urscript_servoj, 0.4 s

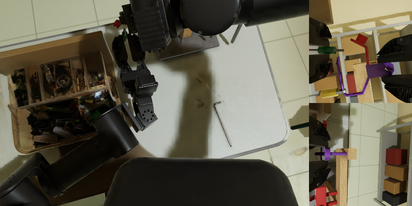R joints -116 -29 110 -114 -153 0 -73, 512 -23 266, 61 -3 -79, 2 -100 5, 26. L joints -28 28 -71 -105 25 4 70, 511 30 154, 100 3 3, 4 -99 -16, 15. Camera 156 24 780, 23 -5 -97, -23 -97 0
servoj([-2.0168, -0.5075, 1.9152, -1.9921, -2.6737, 0.0006, -1.2772]) # right
rq_move(175) # right
servoj([-0.4965, 0.4907, -1.2450, -1.8346, 0.4386, 0.0725, 1.2159]) # left
rq_move(209) # left

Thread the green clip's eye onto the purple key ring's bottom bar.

servoj([-2.0644, -0.4810, 1.9624, -1.9797, -2.7106, 0.0042, -1.2537]) # right
rq_move(254) # right
servoj([-0.4963, 0.4697, -1.2473, -1.8176, 0.4334, 0.0747, 1.2183]) # left
rq_move(255) # left
